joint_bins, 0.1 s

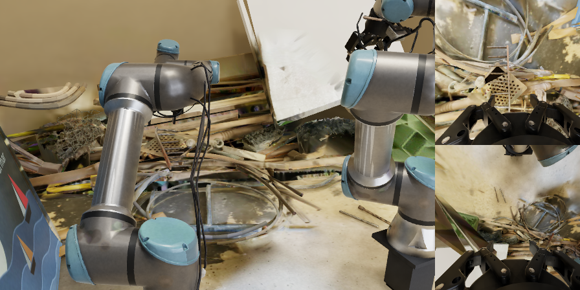R joints 44 -127 111 -95 -71 -42, 370 -412 569, 47 0 -88, 1 100 0, 87. L joints 60 -37 46 -111 -81 -20, 851 69 275, 26 4 -97, 13 99 8, 87. Camera -808 624 938, 83 -39 -40, -43 -90 0

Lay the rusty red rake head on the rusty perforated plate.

128 128 128 128 128 128 254 128 128 128 128 128 128 255
